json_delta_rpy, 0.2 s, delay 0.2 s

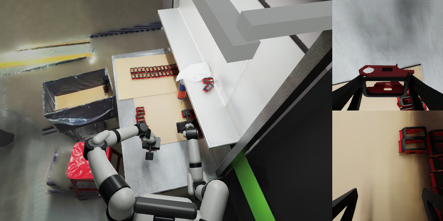R 576 -85 92, 62 21 -75, 31 -95 0, 82. L 403 108 70, 1 0 -100, -1 100 0, 55. Camera -87 8 1256, 55 2 -84, 8 -100 3

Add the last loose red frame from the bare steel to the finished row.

{"left": {"position": {"x": 10.7, "y": 9.9, "z": -10.7}, "rotation": {"roll": 0.1, "pitch": 0.1, "yaw": 4.0}, "grip": 0.57}}
